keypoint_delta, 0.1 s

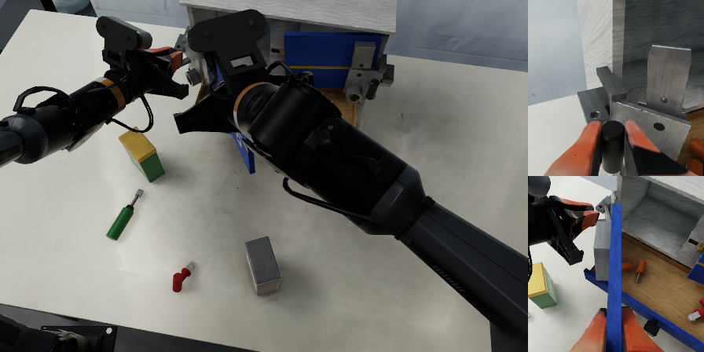R -38 400 335, -28 66 70, 93 0 37, 8. L -159 510 511, 48 32 82, 86 1 -51, 15. Camera 704, 1 88 47, 100 -1 0

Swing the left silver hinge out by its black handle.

R503498499510499505495499499 L500500500487500508513500492
